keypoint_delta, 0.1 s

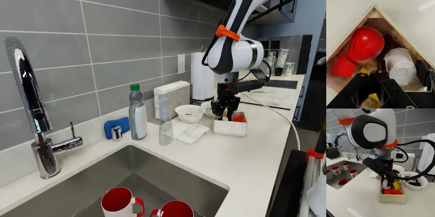R 252 299 676, 1 100 -1, -91 1 -42, 49. Camera 352, -1 33 94, 100 4 0

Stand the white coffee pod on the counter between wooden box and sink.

R499505503494501500503500503
